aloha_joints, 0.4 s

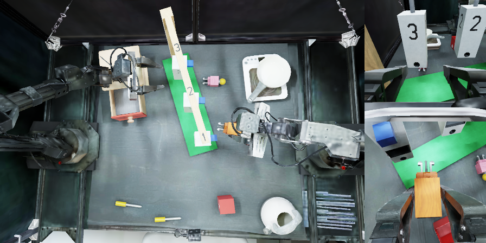R joints -12 -24 48 4 23 -3, 59 -121 163, 10 66 -74, 98 -18 -3, 36. L joints 56 1 48 68 -55 -35, 231 114 159, 7 -96 -26, -100 -6 -5, 57. Camera 3 2 851, 11 5 -99, 1 -100 -5
[0.977, 0.018, 0.834, 1.191, -0.964, -0.615, 0.87, -0.201, -0.414, 0.830, 0.075, 0.399, -0.049, 0.55]

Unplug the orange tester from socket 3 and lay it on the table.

[0.675, -0.208, 1.017, 0.855, -0.618, -0.378, 0.86, 0.100, -0.433, 0.863, -0.497, 0.451, 0.697, 0.39]
